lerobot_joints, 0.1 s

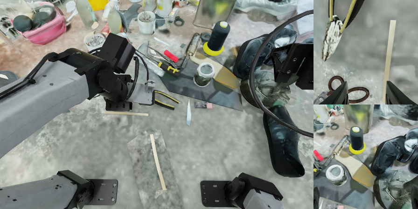R joints -18 51 66 -48 -14 -10, 273 -277 311, 85 -2 -52, -1 -100 2, 98. L joints -24 84 59 -50 -1 67, 277 106 93, 24 -10 -97, -97 2 -24, 41. Camera 56 4 551, 40 1 -92, 1 -100 -1
{"right_j1.pos": -18.4, "right_j2.pos": 50.8, "right_j3.pos": 65.7, "right_j4.pos": -47.7, "right_j5.pos": -14.3, "right_j6.pos": -10.4, "right_grip.pos": 100, "left_j1.pos": -24.5, "left_j2.pos": 84.4, "left_j3.pos": 59.3, "left_j4.pos": -50.1, "left_j5.pos": -0.7, "left_j6.pos": 67.1, "left_grip.pos": 42}

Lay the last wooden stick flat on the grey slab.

{"right_j1.pos": -18.4, "right_j2.pos": 50.8, "right_j3.pos": 65.7, "right_j4.pos": -47.7, "right_j5.pos": -14.3, "right_j6.pos": -10.4, "right_grip.pos": 100, "left_j1.pos": -24.7, "left_j2.pos": 84.8, "left_j3.pos": 58.2, "left_j4.pos": -49.5, "left_j5.pos": 0.0, "left_j6.pos": 67.1, "left_grip.pos": 43}
